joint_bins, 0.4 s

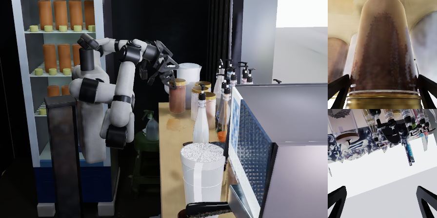R joints 14 68 111 -140 26 -48 -92, 279 -244 419, 93 3 -38, 9 95 30, 89. L joints 37 124 75 -117 -43 -55 -18, 480 216 170, 52 -20 -83, 35 94 0, 87. Camera -304 -1635 767, 34 87 -34, 93 -36 0

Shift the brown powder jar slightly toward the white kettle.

128 128 128 128 128 128 128 253 128 99 131 118 108 111 136 171
